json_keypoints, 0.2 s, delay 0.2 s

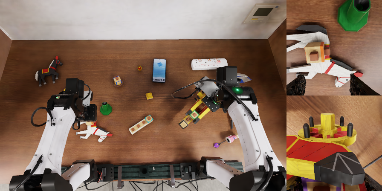R 290 -287 167, 33 -15 -93, 60 -73 33, 47. L 232 253 125, 13 -2 -99, 4 -100 2, 50. Camera 14 29 860, 39 -2 -92, -2 -100 1
{"right": {"points": [249.7, -268.8, 278.8, 269.8, -262.6, 156.0, 309.9, -311.4, 178.4]}, "left": {"points": [217.2, 255.4, 243.7, 233.6, 218.4, 125.4, 231.1, 288.3, 123.9]}}

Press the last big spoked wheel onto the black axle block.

{"right": {"points": [234.5, -282.3, 240.9, 261.7, -309.7, 126.8, 275.5, -323.4, 135.4]}, "left": {"points": [213.4, 258.1, 244.6, 231.2, 222.4, 126.1, 228.4, 292.8, 125.4]}}
